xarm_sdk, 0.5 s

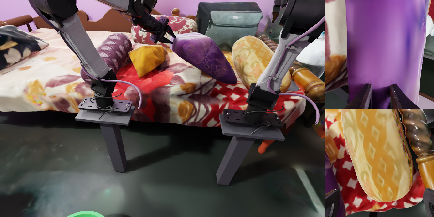R 249 -381 737, 50 -14 -86, -24 -97 1, 88. L 270 41 638, 35 -75 -56, 32 -47 82, 17. Camera -480 4 875, 76 8 -65, 12 -99 2
right.set_servo_cartesian([249.2, -381.1, 737.3, 179.3, -31.2, -13.8])
right.set_gripper_position(837)
left.set_servo_cartesian([270.1, 40.9, 637.8, 124.3, 4.2, 28.2])
left.set_gripper_position(166)

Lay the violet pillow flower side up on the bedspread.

right.set_servo_cartesian([249.4, -381.2, 737.4, 179.3, -31.1, -13.8])
right.set_gripper_position(850)
left.set_servo_cartesian([352.5, 21.9, 529.2, 106.8, -3.6, 25.3])
left.set_gripper_position(0)
